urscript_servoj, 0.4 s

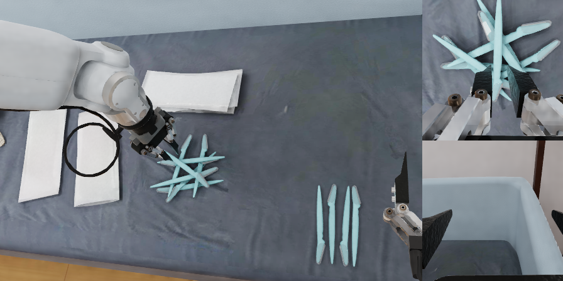R joints -111 81 39 124 15 18 -4, 373 -273 373, 100 3 3, 3 -100 -3, 97. L joints -28 -76 124 -67 143 -1 -31, 495 198 73, 0 0 -100, 85 -53 0, 16. Camera 149 -199 858, 41 34 -84, 16 -94 -30
servoj([-1.9338, 1.4159, 0.6879, 2.1604, 0.2703, 0.3138, -0.0710]) # right
rq_move(0) # right
servoj([-0.4869, -1.3321, 2.1674, -1.1778, 2.4889, -0.0244, -0.5412]) # left
rq_move(213) # left

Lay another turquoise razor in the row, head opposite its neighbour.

servoj([-0.3675, -1.3516, 2.1073, -1.0865, 2.5363, -0.0432, -0.5419]) # left
